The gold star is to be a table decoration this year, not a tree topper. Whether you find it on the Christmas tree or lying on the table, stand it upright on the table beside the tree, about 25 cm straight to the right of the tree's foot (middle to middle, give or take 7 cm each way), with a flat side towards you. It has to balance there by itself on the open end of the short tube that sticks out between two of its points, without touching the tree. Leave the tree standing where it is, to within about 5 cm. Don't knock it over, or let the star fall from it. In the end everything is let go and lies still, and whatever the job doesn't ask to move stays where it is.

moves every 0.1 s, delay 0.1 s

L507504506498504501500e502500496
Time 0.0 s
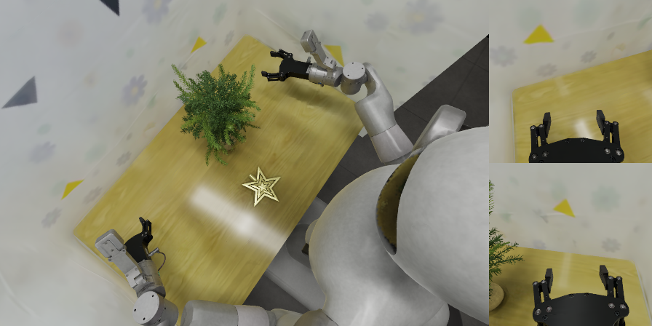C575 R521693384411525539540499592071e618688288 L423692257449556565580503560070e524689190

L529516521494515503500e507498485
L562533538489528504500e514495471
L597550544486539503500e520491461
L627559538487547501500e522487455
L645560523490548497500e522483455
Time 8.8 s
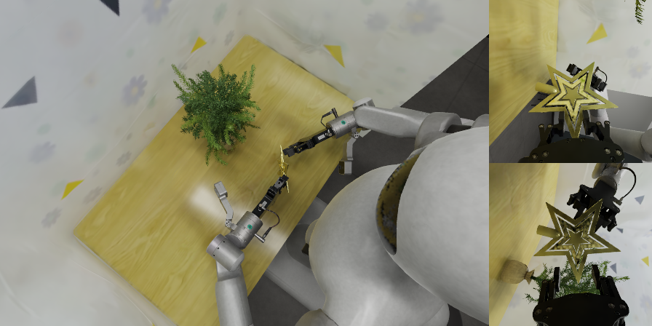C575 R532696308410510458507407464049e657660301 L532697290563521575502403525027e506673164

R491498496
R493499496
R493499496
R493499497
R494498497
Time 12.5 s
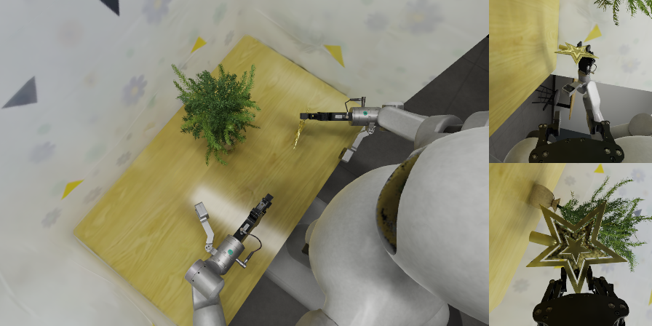C575 R547698345402509515485412456029e660657283 L519693275563521575502403525040e496656152

R495508560501522504490
R489509559499519504490
R485510557497517504490 Le493493499
R479511554496513503490 Le492492500
R475512551494510503490
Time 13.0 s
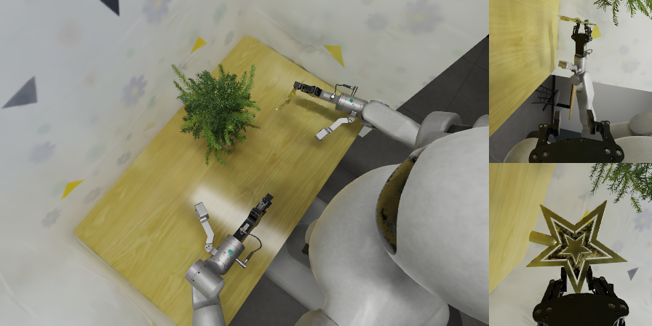C575 R543705375412507547475409466029e648671285 L519693275563521575502403526040e495655152

R474511544493506502490
R473512536492503501490
R475513526494500501490
R477513518495499500490
R485513510 Le494493500
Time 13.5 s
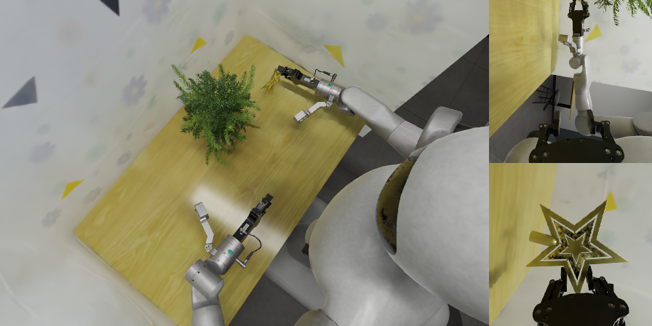C575 R531713391415513550475405480029e636680296 L519693275563521575502403525040e494654152

R490510505 Le494493500
R496507502
R498502501
hold
hold
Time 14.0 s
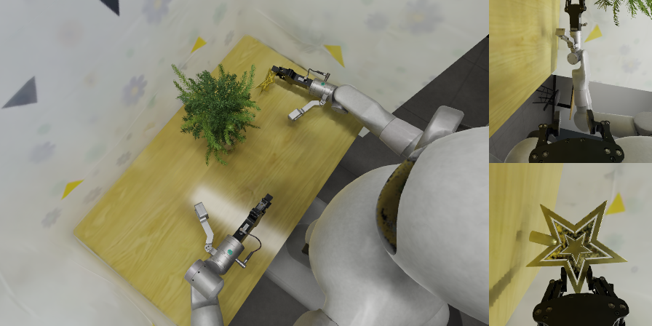C575 R529716393414513550475405481029e633682299 L519693275563521575502403526040e493653153

R500504500
R500507500501499500490
R500508500
R500507500501500500490
R500504500
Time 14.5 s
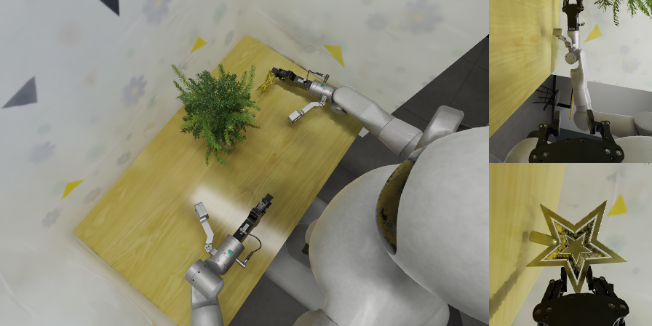C575 R529718392414512550475405480029e632682300 L519693275563521575502403525040e493653153

R500505500
R499505500
R499504500
hold
hold
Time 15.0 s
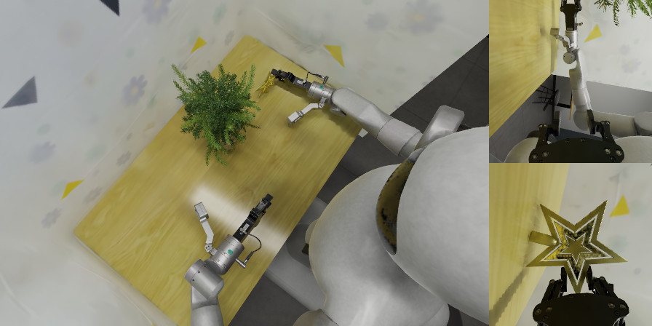C575 R529720393414512550475405480029e631682300 L519693275563521575502403525040e493653153

hold
R500500500500500500522
R500500500500500500522
R500500500500500500518
R500500500500500500505
hold
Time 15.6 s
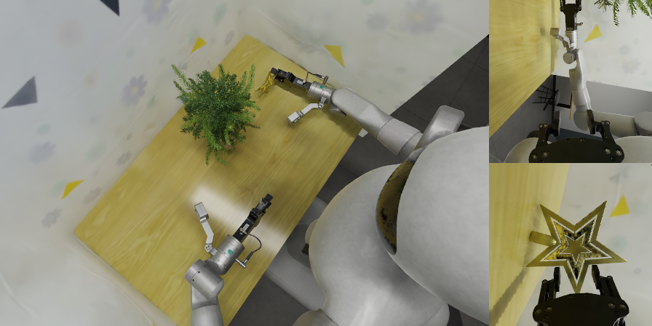C575 R529720393414512550475405479049e632682300 L519693275563521575502403525040e493653153

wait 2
R502500498
R505500496
R509500493
R512499491
R514502487
R515505483
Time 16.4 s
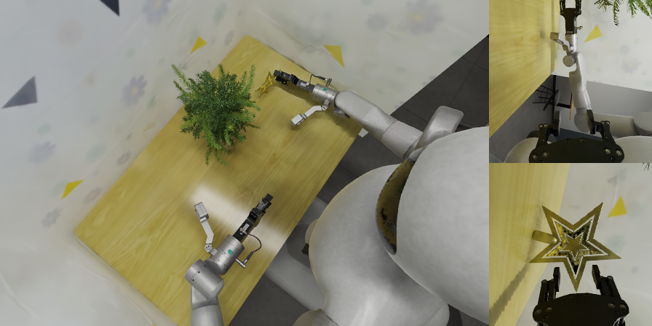C575 R533720389414511550475405479049e635681297 L519693275563521575502403525040e493653153

R515507482
R514507483
R511505488
R508504491
R504502496
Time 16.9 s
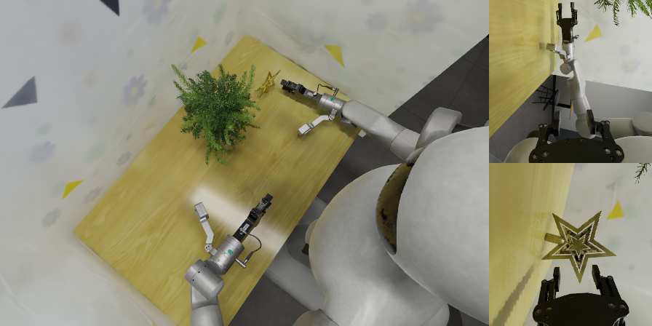C575 R538722382414512550475405479049e639678292 L519693275563521575502403525040e493653153

R502501499
hold
hold
hold
hold
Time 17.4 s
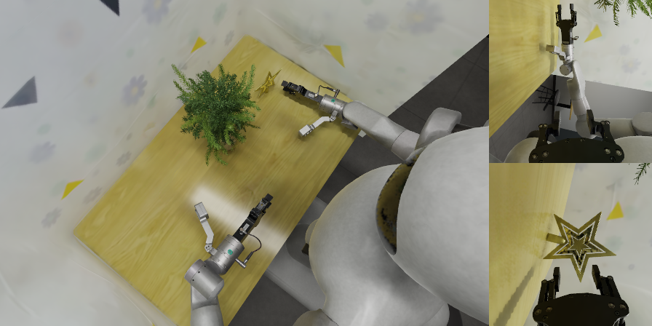C575 R539723381414512550475405480049e639678292 L519693275563521575502403525040e493653153

hold
hold
hold
hold
hold
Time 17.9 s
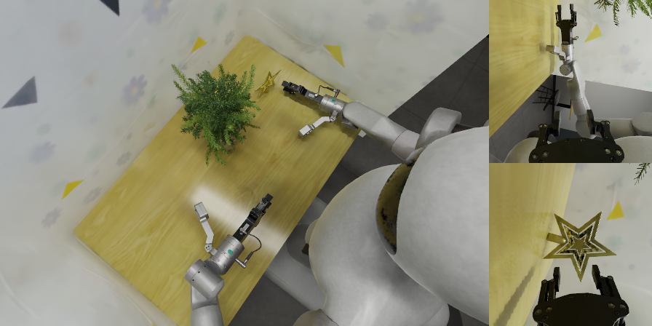C575 R539723381414512550475405480049e640678292 L519693275563521575502403525040e493653153

hold
hold
hold
hold
hold
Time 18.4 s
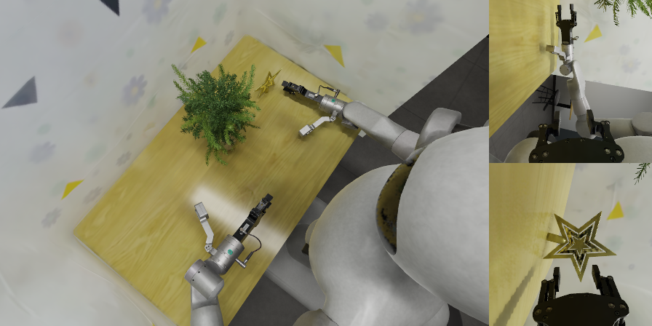C575 R539723381414512550475405480049e640678292 L519693275563521575502403525040e493653153

done
